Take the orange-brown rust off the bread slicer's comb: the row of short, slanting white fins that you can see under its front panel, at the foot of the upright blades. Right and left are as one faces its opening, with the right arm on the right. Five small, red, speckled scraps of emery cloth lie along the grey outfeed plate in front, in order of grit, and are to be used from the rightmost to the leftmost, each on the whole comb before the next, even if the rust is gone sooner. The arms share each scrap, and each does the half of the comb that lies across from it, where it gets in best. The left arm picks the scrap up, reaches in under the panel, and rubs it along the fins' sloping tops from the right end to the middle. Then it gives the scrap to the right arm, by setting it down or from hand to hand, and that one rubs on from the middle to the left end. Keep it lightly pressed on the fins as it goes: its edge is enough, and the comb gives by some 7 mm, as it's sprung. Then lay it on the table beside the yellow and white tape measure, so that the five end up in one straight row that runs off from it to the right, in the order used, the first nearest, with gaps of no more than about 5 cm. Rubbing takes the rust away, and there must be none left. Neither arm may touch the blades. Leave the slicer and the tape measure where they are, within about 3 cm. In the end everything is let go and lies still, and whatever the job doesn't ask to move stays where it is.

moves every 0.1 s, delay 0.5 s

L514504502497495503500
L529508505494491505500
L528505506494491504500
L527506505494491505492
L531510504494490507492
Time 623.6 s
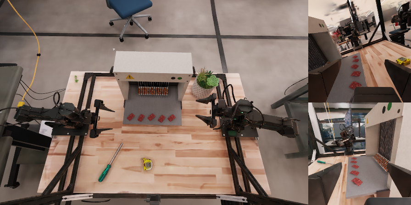C566 R549684322402500518518505598080 L447685309599507490488531406080

L527507505495491504495
L527508506494490505495
L531509505493489506495
L526506504494491505500
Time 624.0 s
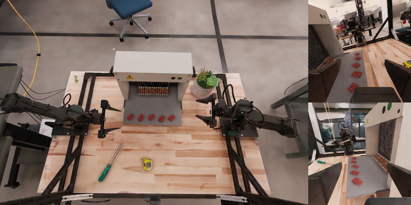C566 R549684322402500518518505598080 L456688310599513499496525403079

L526507505495491505495
L531509506494490506495
L526507505495491505500
L526506504494491505495
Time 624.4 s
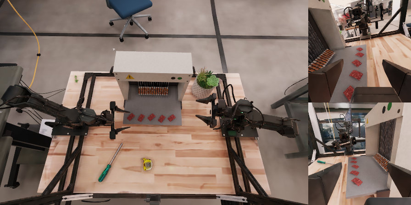C566 R549684322402500518518505598080 L468692312597523511507518402070

L531509506494489506495
L526506505495491505500
L526507505495491505495
L530509505494490506495
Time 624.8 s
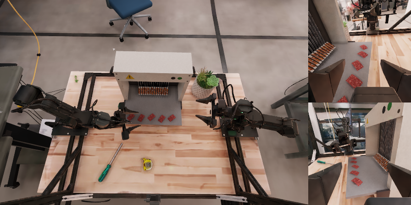C566 R549684322402500518518505598080 L479695314592532522519511402064

L526507505494491505500
L526507504494491505495
L530508505494489506495
L525506504494491505500
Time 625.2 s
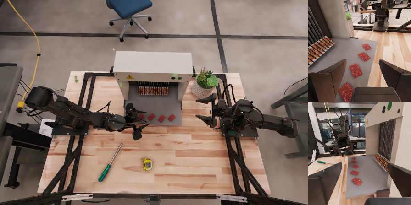C566 R549684322402500518518505598080 L490699315586540531531506405059

L524507505495492505495
L526507505495491505500
L526506504495491505500
L514503502497495503500
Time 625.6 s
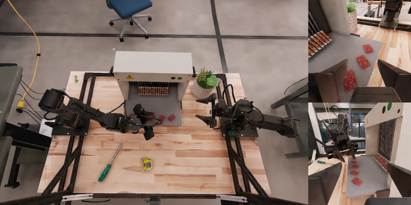C566 R549684322402500518518505598080 L500702317579548537541503409054

L511503502497496502495
L512503502497496502495
L513503502497496503500
L510503502498497503500
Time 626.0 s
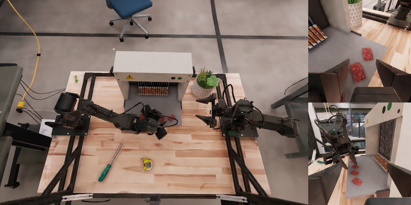C566 R549684322402500518518505598080 L512705319568558544555499416047

L508502501498497502500
L506502501
L505501500499498501500
L505502500
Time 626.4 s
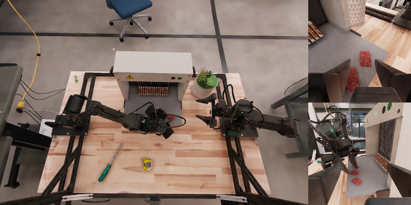C566 R549684322402500518518505598080 L517707319564562546560498420043

L505501501499498501500
L504501501
L503500501499499501500
hold
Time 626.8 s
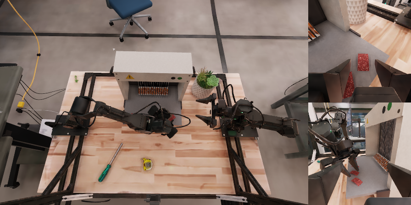C566 R549684322402500518518505598080 L520708320560565547563498422043

hold
hold
hold
hold
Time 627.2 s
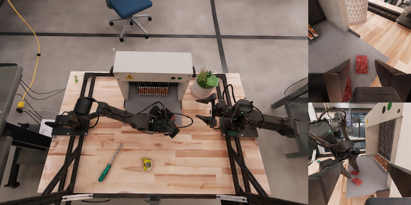C566 R549684322402500518518505598080 L522708320558566548565498424043

L502508502500502500500
L504516504501504501500
L504519505501503501500
L504515504
L502510501
L500509500
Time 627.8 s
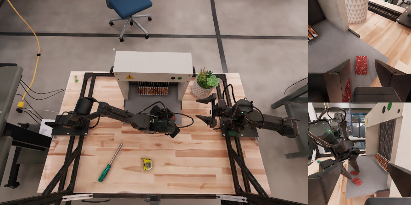C566 R549684322402500518518505598080 L523709320558566547565498424043

L500506500500500500460
L499504500500500501460
L499503500500500501471
L499504500500501501476
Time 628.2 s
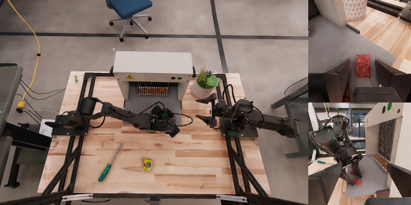C566 R549684322402500518518505598080 L524715322559566546563499422043

L498504500500501501476
L498505500500500501476
L498491502500499501490
L497479506500497501490
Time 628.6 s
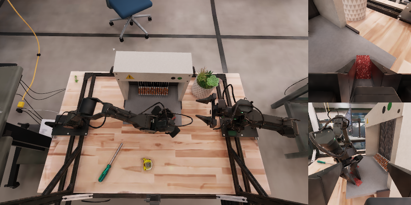C566 R549684322402500518518505598080 L525715322560565547563498422025

L496478519500490500490
L497480530501484498490
L496486537501481498490
L495489536501481499490
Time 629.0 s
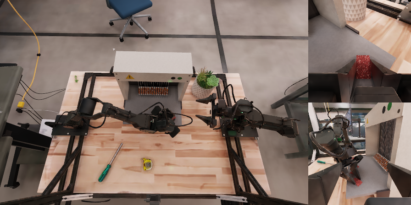C566 R549684322402500518518505598080 L525715322560565546563498422025

L497492521500488499490
L498493519501490498490
L498492520501489498490
L497491522501488498490
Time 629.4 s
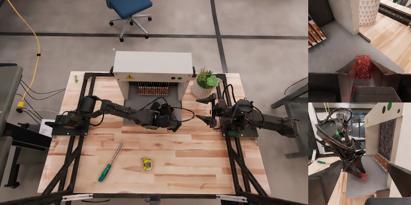C566 R549684322402500518518505598080 L523709330551566555573499432025

L498494514500493499490
L500495510500495499490
L500495510501494499490
L499494511501494499490
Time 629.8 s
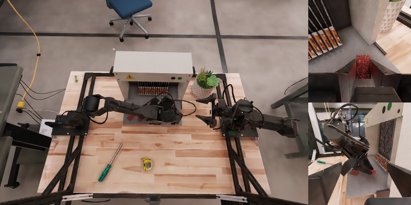C566 R549684322402500518518505598080 L522707340541565564584500446025

L499495510500495499490
L500495508500496499490
L500496506
L500496505501498499490
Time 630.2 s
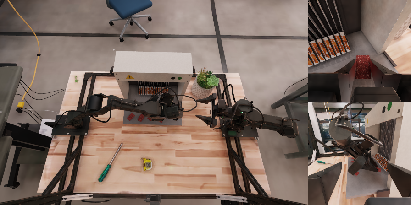C566 R549684322402500518518505598080 L521706346534565568590500456025

L500496505501497499490
L500495506500497499490
L500495505500497499490
L500496503
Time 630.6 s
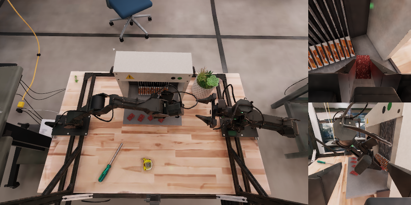C566 R549684322402500518518505598080 L520705349529565570593499462025

L501497501
L501497500
L501497500
L501497500
